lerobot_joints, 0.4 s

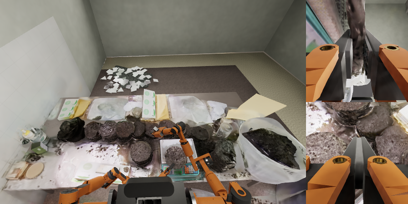R joints 147 -93 -112 -81 35 95 -13, 561 -2 393, 42 49 -76, 76 -65 0, 0. L joints -116 -99 -128 -52 69 78 131, 341 -172 216, 66 -75 0, 0 0 100, 9. Camera -60 -20 1447, 69 0 -73, -3 -100 -3
{"right_j1.pos": 146.7, "right_j2.pos": -92.9, "right_j3.pos": -112.4, "right_j4.pos": -81.3, "right_j5.pos": 34.8, "right_j6.pos": 94.9, "right_j7.pos": -13.0, "right_grip.pos": 0, "left_j1.pos": -115.6, "left_j2.pos": -99.2, "left_j3.pos": -128.1, "left_j4.pos": -52.2, "left_j5.pos": 68.9, "left_j6.pos": 77.6, "left_j7.pos": 130.6, "left_grip.pos": 13}

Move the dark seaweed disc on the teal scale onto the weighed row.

{"right_j1.pos": 146.2, "right_j2.pos": -93.1, "right_j3.pos": -112.9, "right_j4.pos": -81.7, "right_j5.pos": 34.6, "right_j6.pos": 94.6, "right_j7.pos": -13.0, "right_grip.pos": 0, "left_j1.pos": -117.0, "left_j2.pos": -98.1, "left_j3.pos": -129.8, "left_j4.pos": -57.1, "left_j5.pos": 68.9, "left_j6.pos": 77.8, "left_j7.pos": 134.2, "left_grip.pos": 11}
